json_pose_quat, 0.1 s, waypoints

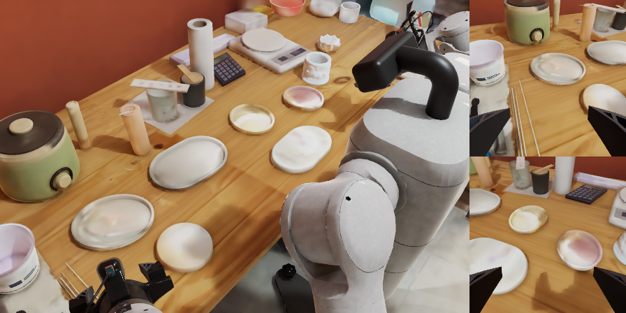R 257 -404 173, 75 33 -57, 40 -92 0, 89. L 257 412 177, 76 -32 -56, -37 -93 3, 90. Camera -131 570 810, 47 -55 -69, -75 -66 1
{"right": {"position": [0.257, -0.404, 0.173], "rotation": [0.095, -0.868, -0.179, -0.453], "gripper": 0.089}, "left": {"position": [0.257, 0.412, 0.177], "rotation": [0.100, 0.870, -0.158, 0.456], "gripper": 0.090}}

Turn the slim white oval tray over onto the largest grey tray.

{"right": {"position": [0.260, -0.401, 0.172]}}
